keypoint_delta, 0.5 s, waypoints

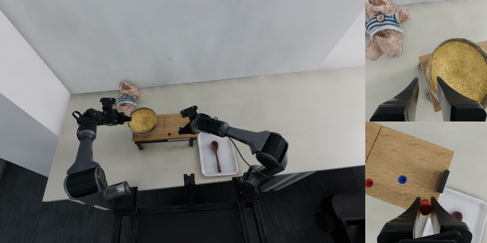R 28 816 457, -15 90 42, 93 -2 37, 14. L -307 765 488, 27 81 52, 96 -20 -20, 25. Camera 1000, -2 86 52, 100 3 0

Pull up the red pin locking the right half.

R462484516509500505483500495 L496485491504501497496503499
